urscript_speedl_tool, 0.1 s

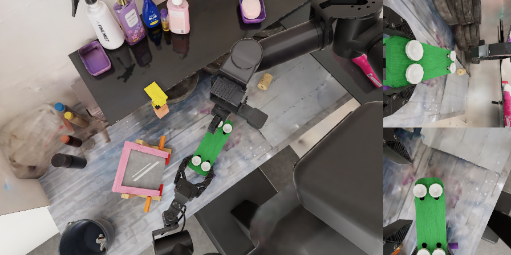R 108 808 213, 2 100 -4, -54 -2 -84, 103. L 43 893 62, 47 36 80, 86 0 -51, 84. Camera 950, 0 98 22, 100 0 0

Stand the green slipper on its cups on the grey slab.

speedl(in_tool([0.029, 0.007, -0.037, -0.24, 0.40, 0.53]), a=5) # right
rq_move(0) # right
speedl(in_tool([0.000, 0.000, 0.000, 0.00, 0.00, 0.00]), a=5) # left
rq_move(147) # left
